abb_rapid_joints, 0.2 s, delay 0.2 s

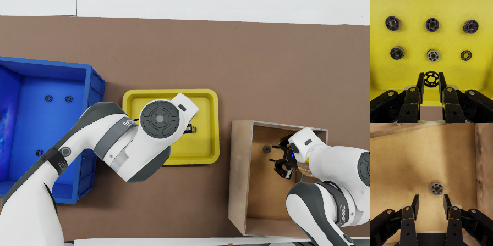R joints 18 -15 -12 -153 10 143 -75, 414 -339 55, 4 16 -99, 97 -25 0, 43. L joints -25 18 -23 -103 6 120 -47, 489 19 105, -2 -3 -100, 5 -100 3, 23. Camera 457 2 862, 8 -4 -100, 0 -100 4
T_ROB_R: MoveAbsJ [18.3,-15.4,-12.1,-153.3,9.9,142.9,-75.2], vmax, fine, tool0;
T_ROB_R: g_MoveTo 43.2;
T_ROB_L: MoveAbsJ [-24.8,17.8,-22.8,-103.2,6.5,120.4,-46.5], vmax, fine, tool0;
T_ROB_L: g_MoveTo 22.8;

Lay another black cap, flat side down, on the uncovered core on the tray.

T_ROB_R: MoveAbsJ [19.3,-13.7,-13.1,-151.9,12.6,143.2,-76.5], vmax, fine, tool0;
T_ROB_R: g_MoveTo 42.9;
T_ROB_L: MoveAbsJ [-26.2,21.1,-21.9,-101.5,9.7,121.4,-48.8], vmax, fine, tool0;
T_ROB_L: g_MoveTo 0.2;
